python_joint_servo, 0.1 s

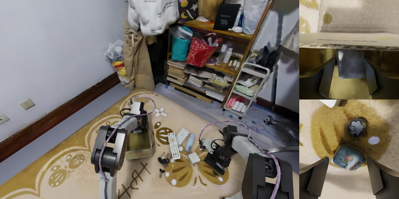R joints -15 89 49 -50 -13 -67, 222 -283 44, 7 21 -97, 79 -61 -8, 79. L joints -13 116 79 -18 -12 -16, 468 148 50, 58 8 -81, 12 -99 -2, 61. Camera -91 64 866, 70 0 -72, -1 -100 -1
right.servo_j([-0.259, 1.545, 0.855, -0.875, -0.227, -1.165])
right.gripper.move(0.079)
left.servo_j([-0.230, 2.026, 1.370, -0.320, -0.214, -0.279])
left.gripper.move(0.061)

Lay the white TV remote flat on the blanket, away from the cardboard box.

right.servo_j([-0.206, 1.346, 0.837, -0.845, -0.239, -1.044])
right.gripper.move(0.078)
left.servo_j([-0.229, 1.918, 1.365, -0.335, -0.212, -0.282])
